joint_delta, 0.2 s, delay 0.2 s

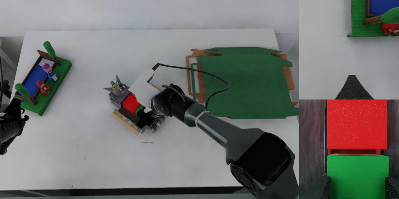R joints 42 114 -79 5 39 -14, 327 17 52, 23 29 -93, 79 -61 0, 46. L joints 18 63 -45 -8 47 -50, 253 361 160, 46 10 -88, 85 -33 41, 0. Camera 4 -3 850, 42 1 -91, 0 -100 -1

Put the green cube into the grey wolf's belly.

R500501500502500498515
